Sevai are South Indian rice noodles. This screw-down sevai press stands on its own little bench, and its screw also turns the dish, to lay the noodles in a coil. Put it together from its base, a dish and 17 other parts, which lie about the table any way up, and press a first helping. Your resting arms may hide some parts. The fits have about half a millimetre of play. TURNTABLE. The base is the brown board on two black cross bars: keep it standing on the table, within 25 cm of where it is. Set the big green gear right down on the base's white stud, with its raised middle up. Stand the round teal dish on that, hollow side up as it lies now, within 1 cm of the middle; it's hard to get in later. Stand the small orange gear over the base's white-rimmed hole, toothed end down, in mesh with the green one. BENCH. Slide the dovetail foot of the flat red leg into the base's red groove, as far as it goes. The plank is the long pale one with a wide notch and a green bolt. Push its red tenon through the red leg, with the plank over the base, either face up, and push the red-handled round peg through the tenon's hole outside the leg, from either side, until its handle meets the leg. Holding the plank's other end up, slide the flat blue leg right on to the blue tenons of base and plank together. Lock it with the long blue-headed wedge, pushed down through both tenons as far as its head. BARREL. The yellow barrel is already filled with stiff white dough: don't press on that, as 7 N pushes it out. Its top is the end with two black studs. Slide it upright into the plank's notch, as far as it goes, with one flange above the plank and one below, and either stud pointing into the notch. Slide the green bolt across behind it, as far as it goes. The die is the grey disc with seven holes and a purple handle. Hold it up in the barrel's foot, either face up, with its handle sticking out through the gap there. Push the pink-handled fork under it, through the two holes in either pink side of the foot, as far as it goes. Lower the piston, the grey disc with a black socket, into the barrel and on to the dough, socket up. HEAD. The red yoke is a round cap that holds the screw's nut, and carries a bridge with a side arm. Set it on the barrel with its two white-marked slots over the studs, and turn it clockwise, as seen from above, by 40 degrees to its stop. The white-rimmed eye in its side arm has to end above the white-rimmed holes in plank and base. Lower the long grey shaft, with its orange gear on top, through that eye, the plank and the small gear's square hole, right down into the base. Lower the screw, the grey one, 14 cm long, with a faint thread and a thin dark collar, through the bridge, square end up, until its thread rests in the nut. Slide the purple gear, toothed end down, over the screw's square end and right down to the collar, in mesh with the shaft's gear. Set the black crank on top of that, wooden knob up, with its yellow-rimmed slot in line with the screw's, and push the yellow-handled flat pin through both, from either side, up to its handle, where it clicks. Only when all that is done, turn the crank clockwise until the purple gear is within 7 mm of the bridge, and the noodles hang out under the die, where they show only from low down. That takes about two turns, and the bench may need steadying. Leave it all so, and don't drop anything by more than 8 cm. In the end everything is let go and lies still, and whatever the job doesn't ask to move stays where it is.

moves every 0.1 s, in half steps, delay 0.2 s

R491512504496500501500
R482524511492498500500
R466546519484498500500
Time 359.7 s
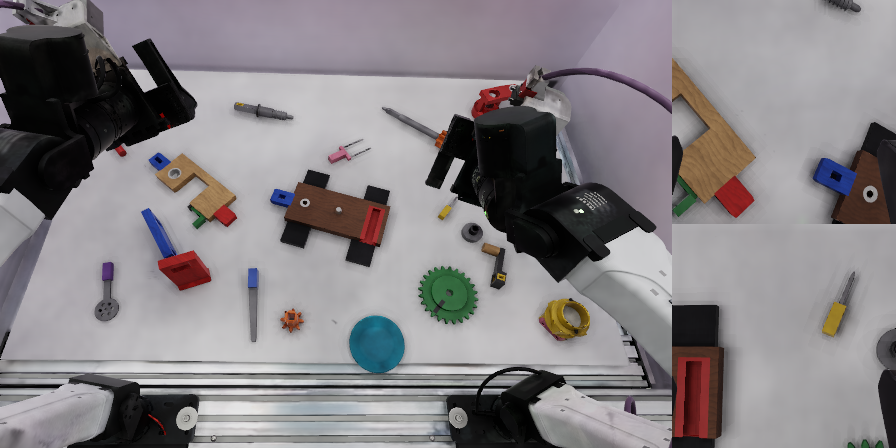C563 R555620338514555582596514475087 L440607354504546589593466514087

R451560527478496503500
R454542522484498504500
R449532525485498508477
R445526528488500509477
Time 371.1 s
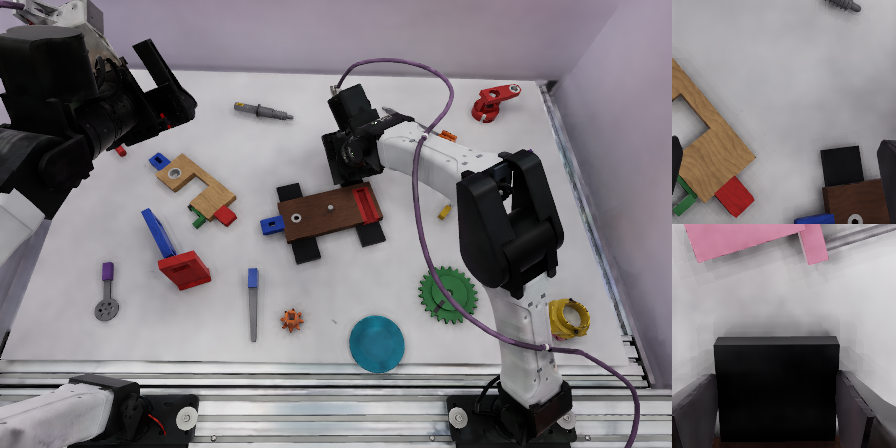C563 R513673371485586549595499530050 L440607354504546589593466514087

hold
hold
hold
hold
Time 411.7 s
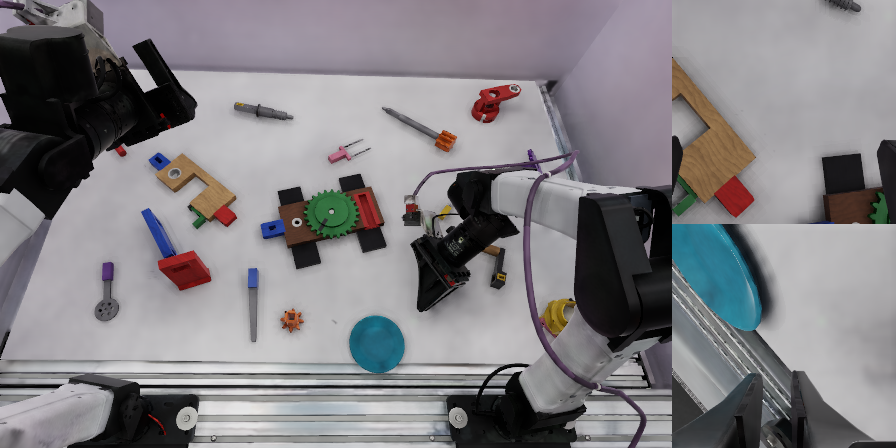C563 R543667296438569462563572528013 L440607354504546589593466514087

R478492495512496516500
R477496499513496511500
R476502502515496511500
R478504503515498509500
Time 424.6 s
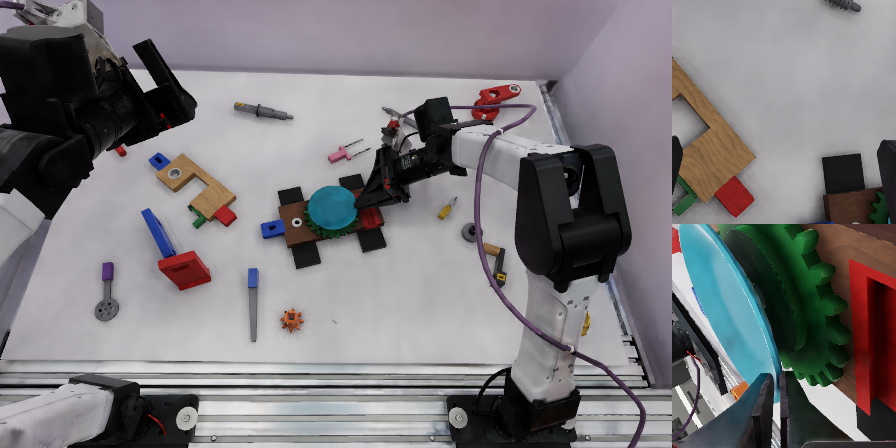C563 R515662346418557497557582501004 L440607354504546589593466514087

R500508502
R500508502
R500508502
R500508502
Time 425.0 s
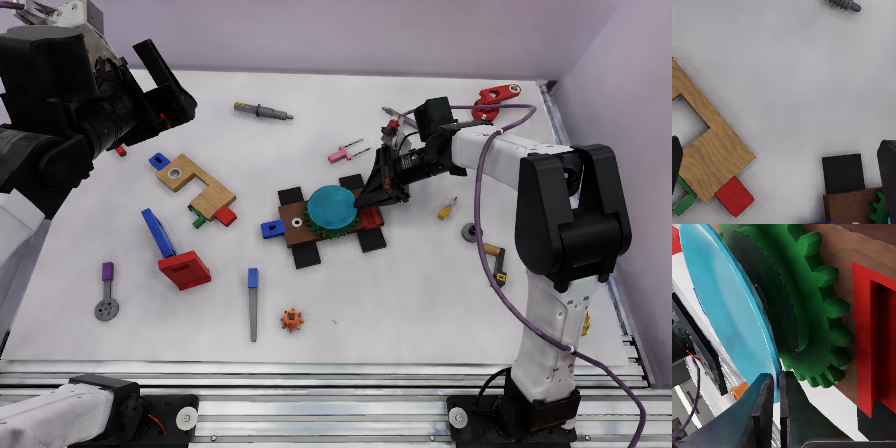C563 R515662347417556498556583502004 L440607354504546589593466514087

R502506500
R502504500
hold
hold
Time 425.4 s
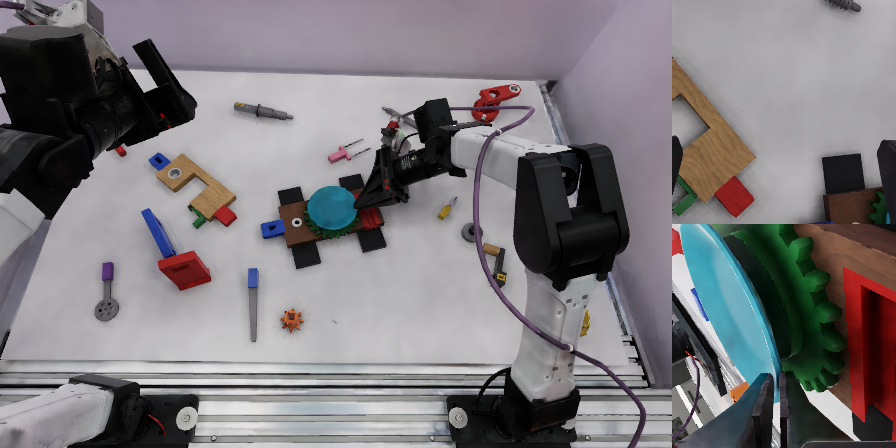C563 R515663347417556498556583501004 L440607354504546589593466514087

hold
R500502500
R500504500502498501497
R500508500
R500512498
R501510498
R502508500
hold
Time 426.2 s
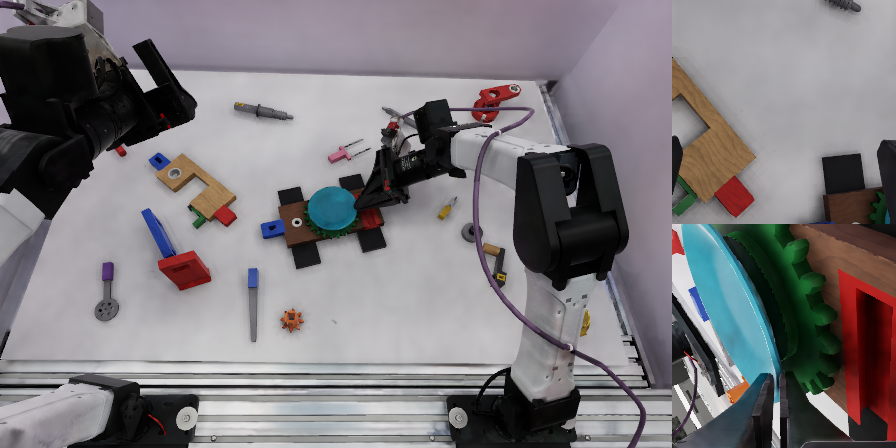C563 R515664347417556497556583502004 L440607354504546589593466514087

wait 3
R498500500500500500514
R498498500500500500506
R496494501500500500514
R494492499500500500506
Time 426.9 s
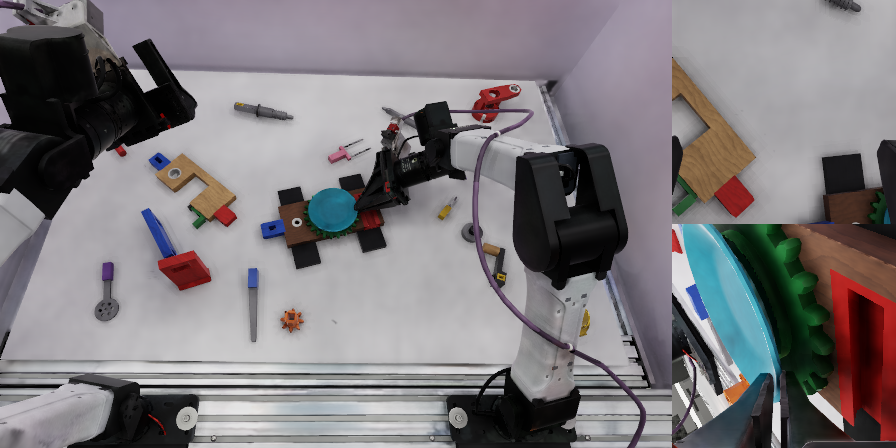C563 R515664346417555497555583502009 L440607354504546589593466514087

R494492499500500500507
R494492499
R506490501
R517488502
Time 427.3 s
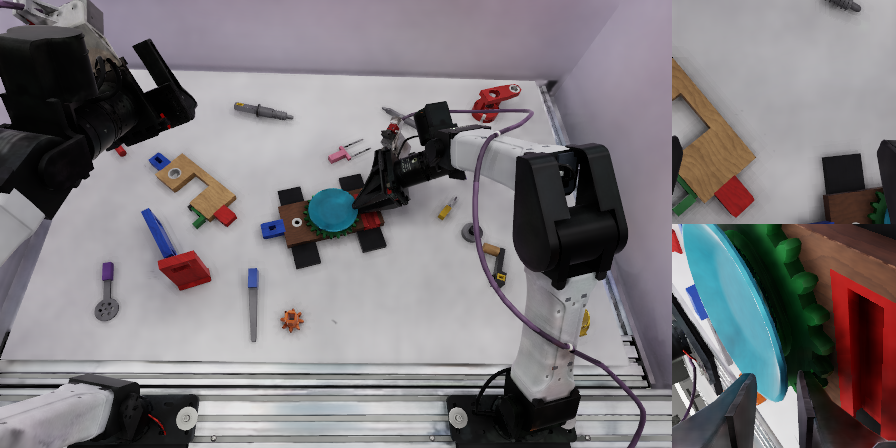C563 R515664346417555497555583502018 L440607354504546589593466514087

R529478501
R539468501
R543456500
R539446499
R525446500
